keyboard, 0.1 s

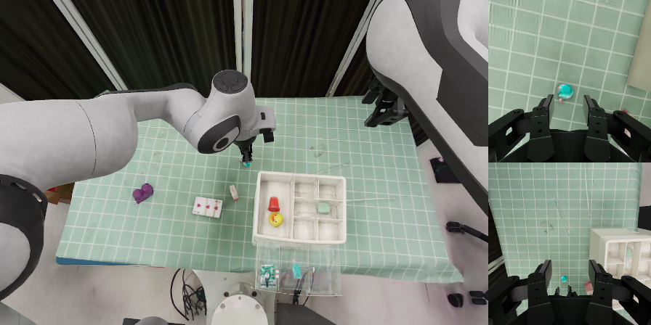R 254 434 293, -1 100 0, -8 0 -100, 46. L 15 738 339, 12 99 -1, 10 -3 -99, 37. Camera 842, 0 93 38, 100 -1 0

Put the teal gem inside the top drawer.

L> f3 w1
